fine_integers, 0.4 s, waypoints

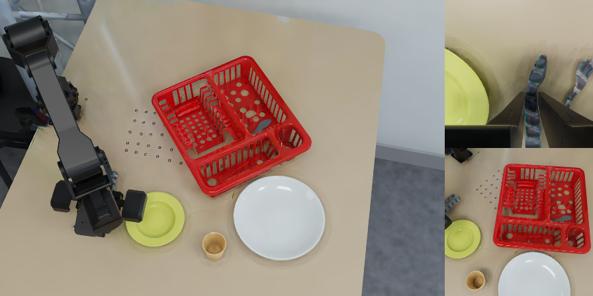R 172 -249 32, -1 2 -100, -100 -1 1, 11. Camera 490 -685 1133, -8 50 -86, 99 15 0
17174,-24934,3237,-22209,22085,407,1078

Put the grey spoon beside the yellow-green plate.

17170,-24926,2464,-22140,22084,416,0
